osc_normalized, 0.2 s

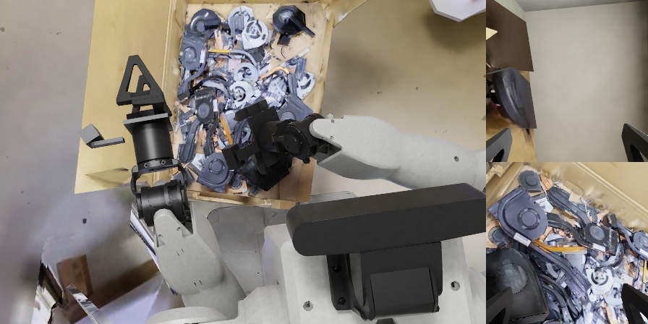R 320 92 195, 17 47 -86, 92 23 31, 89. L 410 251 456, 100 5 -3, 4 -8 100, 89. Camera 178 121 1222, 9 -1 -100, -15 -99 0

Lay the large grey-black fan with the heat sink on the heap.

[-0.056, 0.118, -0.100, -0.100, 0.039, 0.171, -0.98, 0.000, 0.000, 0.000, 0.000, 0.000, 0.000, -0.98]
